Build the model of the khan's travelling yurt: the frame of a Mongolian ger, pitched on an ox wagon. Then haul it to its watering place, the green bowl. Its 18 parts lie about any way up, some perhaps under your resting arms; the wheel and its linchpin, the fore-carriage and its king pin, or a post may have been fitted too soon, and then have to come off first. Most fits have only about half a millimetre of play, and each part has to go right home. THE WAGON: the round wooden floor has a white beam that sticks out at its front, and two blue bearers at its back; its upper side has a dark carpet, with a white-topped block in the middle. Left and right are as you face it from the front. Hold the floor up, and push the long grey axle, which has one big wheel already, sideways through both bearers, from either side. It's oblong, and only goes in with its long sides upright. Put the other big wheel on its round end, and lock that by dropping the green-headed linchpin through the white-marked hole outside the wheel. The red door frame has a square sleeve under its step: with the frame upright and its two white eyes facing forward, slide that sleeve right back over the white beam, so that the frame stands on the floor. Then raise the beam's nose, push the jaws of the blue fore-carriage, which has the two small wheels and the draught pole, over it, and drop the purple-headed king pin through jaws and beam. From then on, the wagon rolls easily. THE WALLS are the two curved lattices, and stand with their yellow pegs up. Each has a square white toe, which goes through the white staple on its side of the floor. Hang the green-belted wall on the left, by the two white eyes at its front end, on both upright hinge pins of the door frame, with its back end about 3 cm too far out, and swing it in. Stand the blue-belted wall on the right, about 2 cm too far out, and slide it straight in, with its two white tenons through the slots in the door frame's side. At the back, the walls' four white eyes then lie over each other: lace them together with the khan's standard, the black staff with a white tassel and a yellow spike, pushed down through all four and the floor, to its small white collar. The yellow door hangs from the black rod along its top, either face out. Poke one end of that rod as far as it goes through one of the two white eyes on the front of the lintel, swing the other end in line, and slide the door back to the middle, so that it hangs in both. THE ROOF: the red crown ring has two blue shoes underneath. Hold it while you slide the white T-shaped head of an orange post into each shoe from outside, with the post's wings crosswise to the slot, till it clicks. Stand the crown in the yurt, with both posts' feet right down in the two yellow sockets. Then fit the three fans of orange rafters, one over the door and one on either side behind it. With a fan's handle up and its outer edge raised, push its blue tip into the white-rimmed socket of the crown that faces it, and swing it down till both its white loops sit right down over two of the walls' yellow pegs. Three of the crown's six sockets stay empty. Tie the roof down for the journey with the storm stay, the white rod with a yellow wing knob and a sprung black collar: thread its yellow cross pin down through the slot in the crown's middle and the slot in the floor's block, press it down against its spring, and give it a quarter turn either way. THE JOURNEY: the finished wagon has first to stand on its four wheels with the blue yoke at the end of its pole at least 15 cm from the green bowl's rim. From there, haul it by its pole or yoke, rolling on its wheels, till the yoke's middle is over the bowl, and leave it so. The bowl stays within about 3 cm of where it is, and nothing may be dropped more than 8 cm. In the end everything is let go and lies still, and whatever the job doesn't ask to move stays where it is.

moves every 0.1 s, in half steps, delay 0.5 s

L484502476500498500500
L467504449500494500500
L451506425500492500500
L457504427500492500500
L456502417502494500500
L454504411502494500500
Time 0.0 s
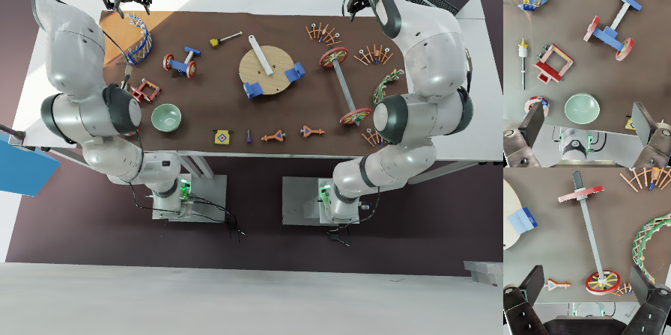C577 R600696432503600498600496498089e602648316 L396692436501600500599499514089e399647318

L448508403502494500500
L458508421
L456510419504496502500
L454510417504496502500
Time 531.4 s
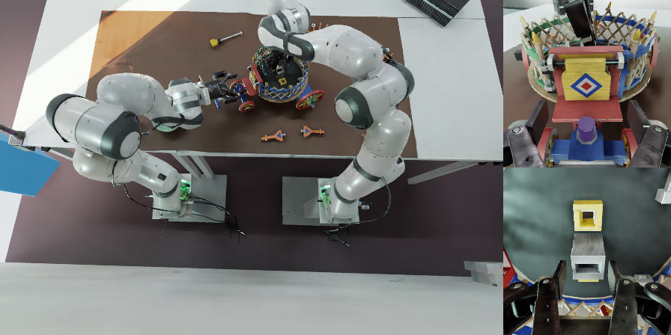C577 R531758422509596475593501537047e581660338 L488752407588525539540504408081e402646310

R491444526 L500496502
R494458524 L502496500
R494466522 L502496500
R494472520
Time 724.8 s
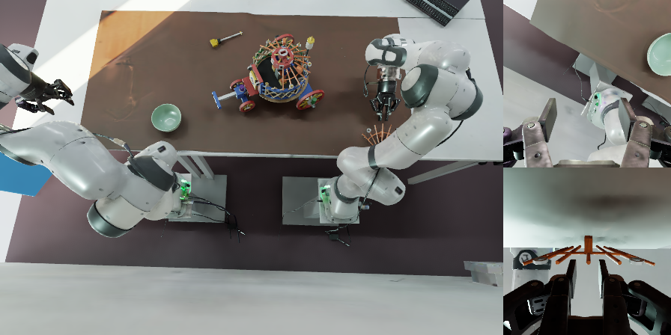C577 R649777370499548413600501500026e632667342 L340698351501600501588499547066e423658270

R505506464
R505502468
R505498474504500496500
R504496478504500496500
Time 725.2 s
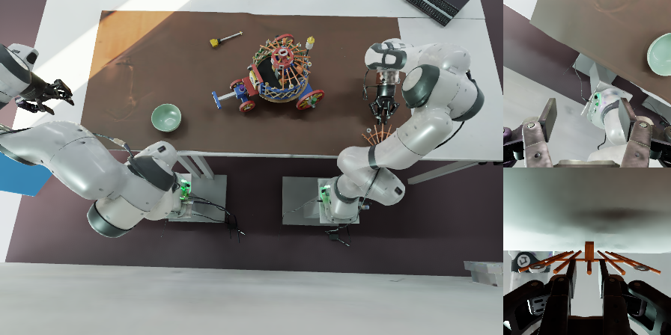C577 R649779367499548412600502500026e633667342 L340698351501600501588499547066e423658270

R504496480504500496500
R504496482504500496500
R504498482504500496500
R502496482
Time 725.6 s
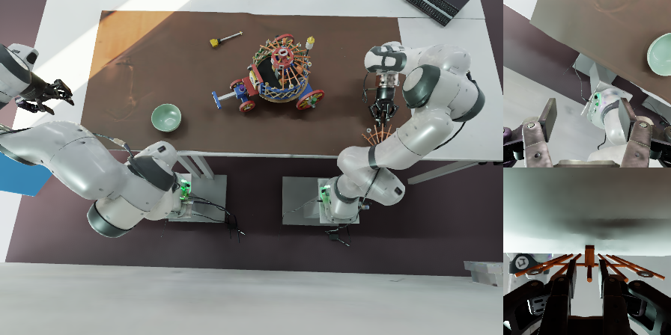C577 R649780365499548412600502500026e633666341 L340698351501600501588499547066e423658270

R500496486
R498496492
hold
hold
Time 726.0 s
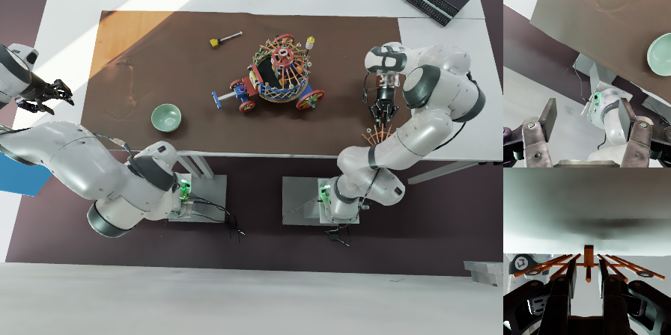C577 R650780364499549413600501500026e632665340 L340698351501600501588499547066e423658270

R498504504
R498504506
R498504506
R498504504
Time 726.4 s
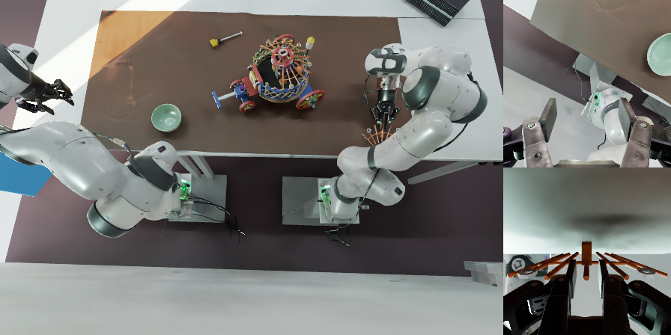C577 R650779362500550413600500500026e631664339 L340698351501600501588499547066e423658270

R498504504
R498504504
R498504504
R498504504
R498504504500500502474
R500504504500500502474
R500502504500500502476
R500500504500500502492
R500500504500500502495
R500500504500500502495
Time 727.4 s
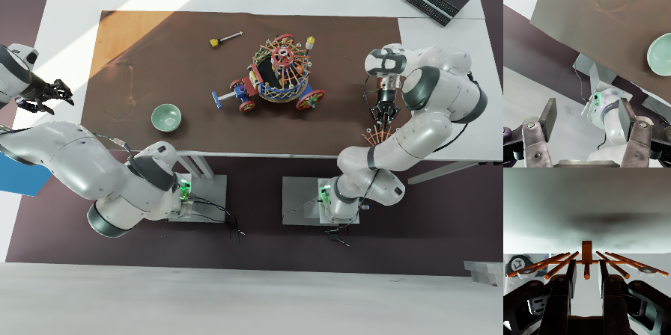C577 R650780362500550413600500500017e631663339 L340698351501600501588499547066e423658270

R500500504500500502495
R500500504
hold
hold
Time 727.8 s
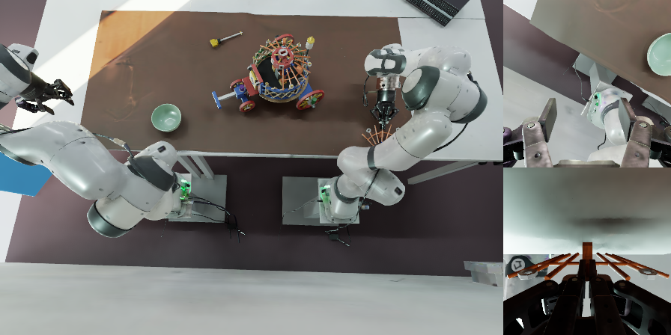C577 R650780362500550413600500500006e631663339 L340698351501600501588499547066e423658270

hold
hold
hold
hold
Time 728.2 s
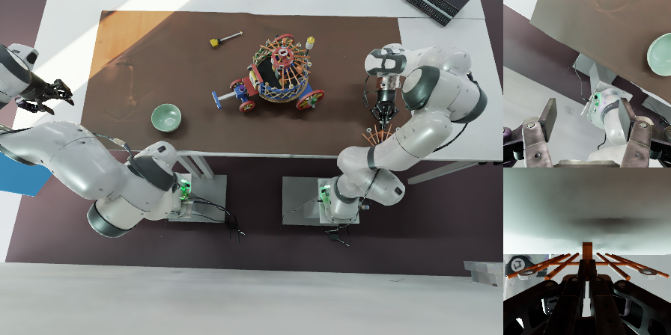C577 R650780363500550413600501501006e631664339 L340698351501600501588499547066e423658270

R490474502 L518494522492496496500
R482448504504500502495 L535488547484490490500
R476424504504498504495 L553482567478486486500
R482426500 L545484561480488486500
R470418497508496502495 L545482567478486482492
R456416497510494504495 L551482569478484480492
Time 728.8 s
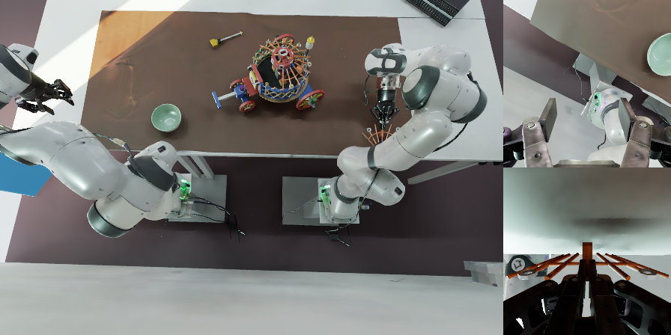C577 R650780363500550413600501500006e631663339 L340698351501600501589499546066e423657271

R444414497512494506495 L561478575476480476493
R458430489508494504495 L547480561480486482500
R450432487510492504495 L551480561480486482500
R442436485512492506495 L559482563478484480500
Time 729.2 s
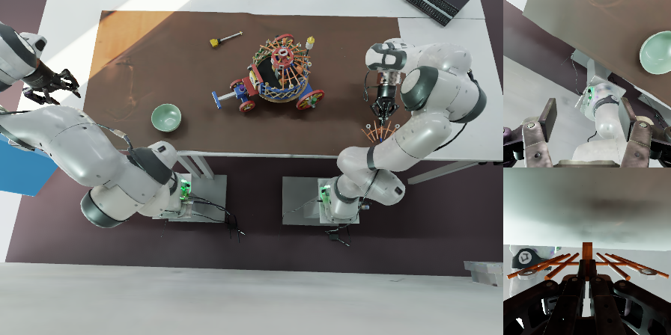C577 R646773367498552415600505500006e627661337 L348696359505599490586501552061e420654279

R428436485514492508495 L571480567476480478500
R446446479510492504495 L555482555480484482500
R444444479510492504495 L555484557478484482492
R438444479512492506495 L561486559478484480492
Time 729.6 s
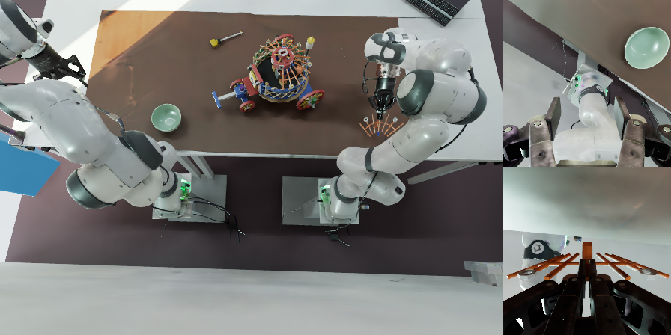C577 R638764370497557418599510503006e622656332 L355695368513597481582501557058e414650288

R428440483514492508495 L573484563474482477493
R446452479510494504495 L557486551480486482500
R446450479512494504495 L559488553478486482500
R440450481512494506495 L565488553476484482500
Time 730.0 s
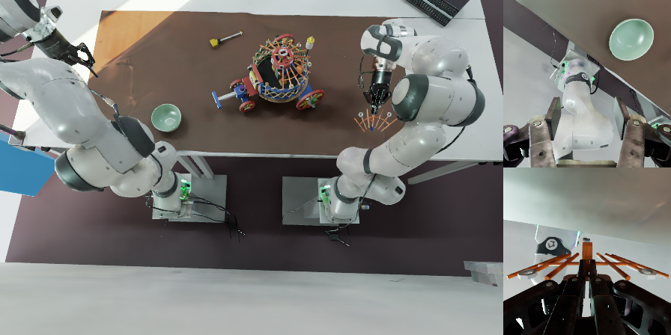C577 R630758373496561421599515506006e617653328 L362694374520594473578501562057e410647296

R430448483514494508495 L577486558474482479500
R448458479510494504495 L559488547480486484500
R444456481512492504495 L561490547478486484492
R440454483514492506495 L567492547476484482492
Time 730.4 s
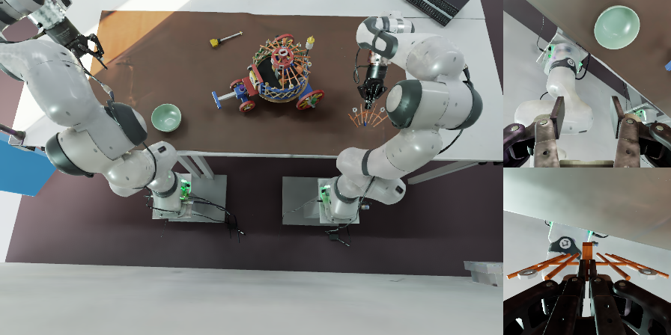C577 R620751375494566425597521510006e611651324 L371693382529589466574502567050e405646304

R428450487516494508495 L579490552472482479492
R448460483512494504495 L561492541478486484500
R446458487512494504495 L563494541476486484500
R440458489512494506495 L567494541476484482500
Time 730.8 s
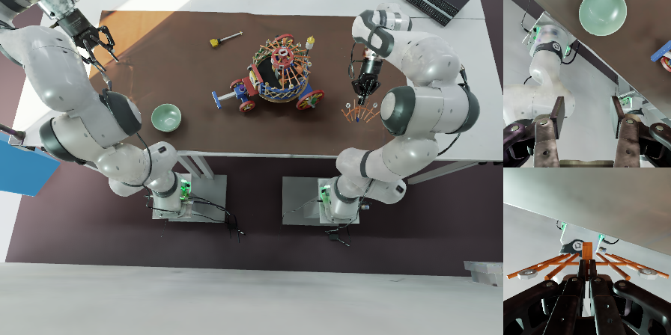C577 R611746378491570429595526514006e606649319 L380693388537584460569504572050e400646312

R430454495514494508495 L579494546472482479500
R448462491512496504495 L559494535478488484500
R446462493512494504495 L561498535476488484500
R440460493514494508495 L567498537474486481500
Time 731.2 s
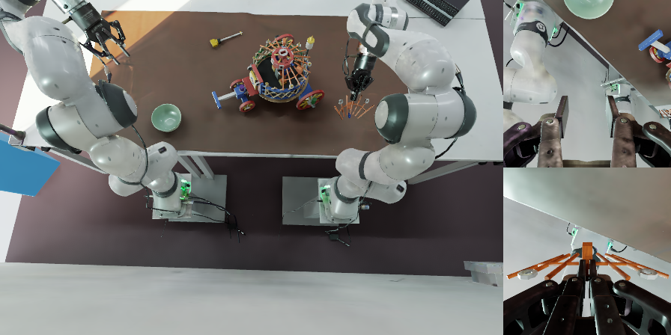C577 R599740380488575435593532520006e601647314 L391693395547575454563507577042e396647319

R428458497516494510495 L579498542472484479500
R448466493512496506495 L561498531476488484500
R446468495514496504495 L561502533476488484500
R440468497516496506495 L567504535474486481500
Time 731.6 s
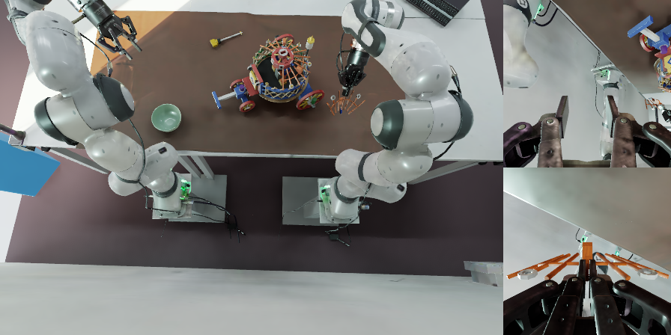C577 R591735382486578439590536524006e598647311 L400695399554568451559510580042e394649324

R428466503518494508495 L579506540472482479500
R446476499516496504495 L561508533478486486500
R444476501516496504495 L563516531478484486500
R438478503518496506495 L569520531476482484500
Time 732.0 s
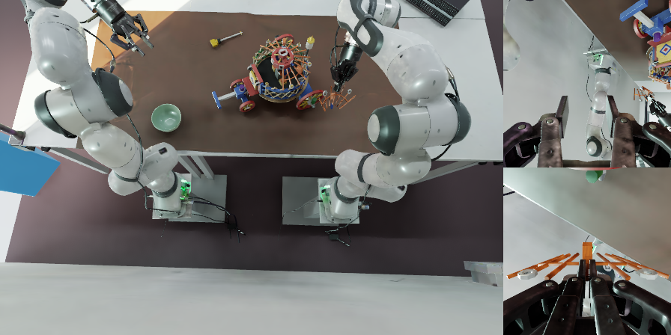C577 R580730384481580444587541529006e596646308 L409696404562558448555515582042e392650329

R426474509520494510495 L583522534474480481500
R446482503516496506495 L566520525478484486500
R444482503516496506495 L568524523476484484500
R438482505518496506495 L572526525474482483500
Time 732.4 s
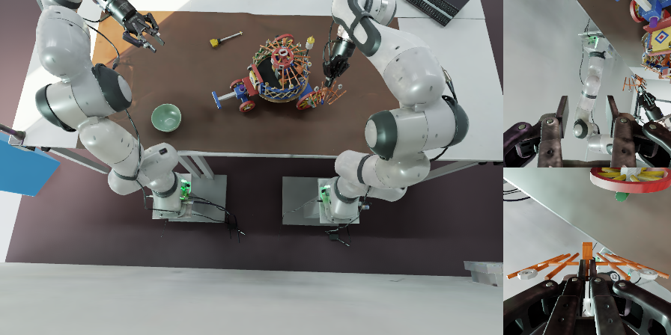C577 R570725386478583448583544534006e594646306 L418697408569548446552520583042e390652333

R426480509520496510495 L579530530472478481500
R444486503516498504495 L564524523478482486500
R442486503518498504495 L564526519478482486500
R436484507518498506495 L568526517476482484500
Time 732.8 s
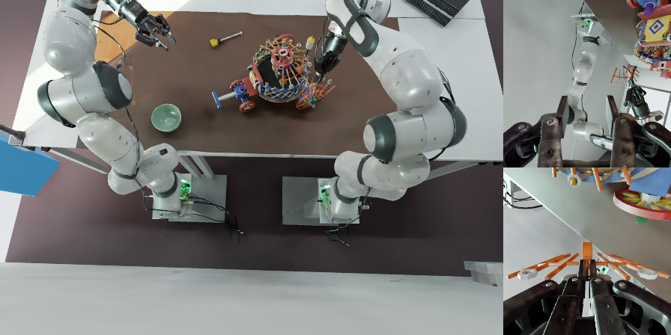C577 R559721389473584453578547540006e593646305 L428700412575538446548525584042e390653337

R424482510522496510495 L578528520474480483500
R444488503516496506495 L562524515478484486500
R442490505518496506495 L566524507480486488500
R436490507518496508495 L570522501482486490500
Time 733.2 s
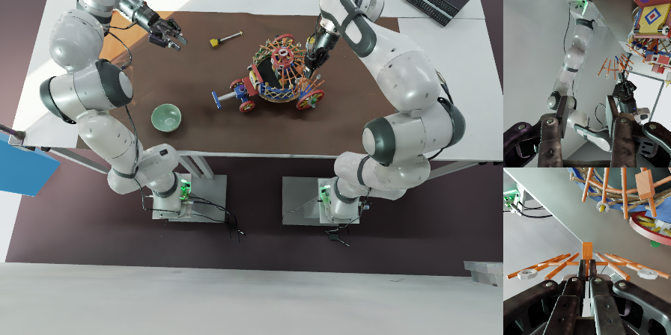C577 R547717392468585459573550547006e592646304 L439704415581526448544531585042e390654339

R424488512520496510495 L580522498482486490500
R442494505516498506495 L564518497486488492500
R438494507516498508495 L542510499490490496500e520494492
R432494511518496510495 L518502502492490498500e516494492
